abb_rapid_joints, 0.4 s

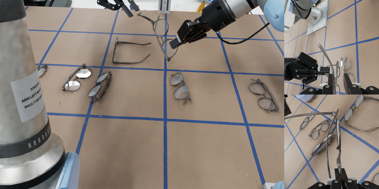R joints 93 -82 120 -133 -43 -34, 463 -15 177, 0 73 -68, 63 -53 -57, 4. L joints -85 -108 -85 -115 53 -155, 488 113 265, -44 -65 -62, -7 71 -70, 20. Camera -134 47 572, 69 4 -72, 6 -100 1
T_ROB_R: MoveAbsJ [93.4,-81.7,120.0,-133.1,-43.0,-33.7], vmax, fine, tool0;
T_ROB_R: g_MoveTo 4.0;
T_ROB_L: MoveAbsJ [-85.4,-108.1,-84.7,-115.2,52.6,-154.8], vmax, fine, tool0;
T_ROB_L: g_MoveTo 19.8;

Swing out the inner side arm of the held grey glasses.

T_ROB_R: MoveAbsJ [93.3,-81.7,120.1,-133.3,-43.0,5.0], vmax, fine, tool0;
T_ROB_R: g_MoveTo 0.3;
T_ROB_L: MoveAbsJ [-84.9,-108.8,-93.4,-97.1,47.4,-155.7], vmax, fine, tool0;
T_ROB_L: g_MoveTo 19.7;
